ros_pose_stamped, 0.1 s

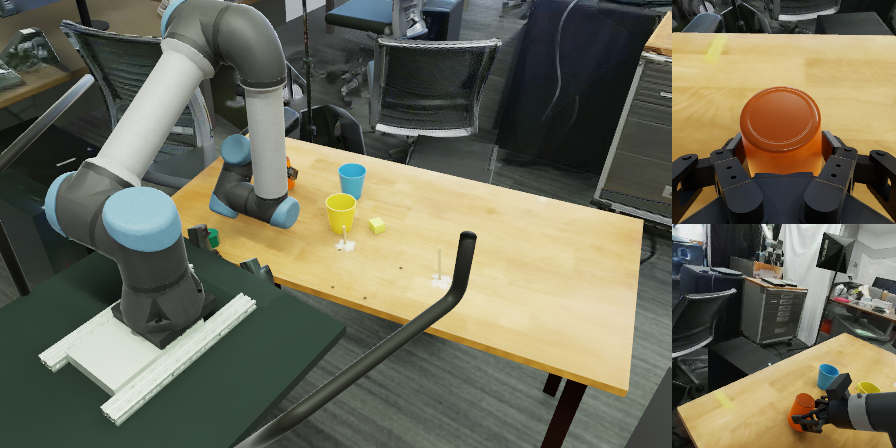R 587 222 41, 72 20 -67, 26 -96 0, 66. Camera -427 -711 909, 64 47 -61, 59 -81 0
pose: {position: {x: 0.5865, y: 0.2217, z: 0.0406}, orientation: {x: -0.905, y: -0.122, z: -0.404, w: 0.054}}
gripper: {position: 0.0663}

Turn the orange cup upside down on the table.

pose: {position: {x: 0.5889, y: 0.2199, z: 0.0387}, orientation: {x: -0.903, y: -0.118, z: -0.409, w: 0.054}}
gripper: {position: 0.0850}
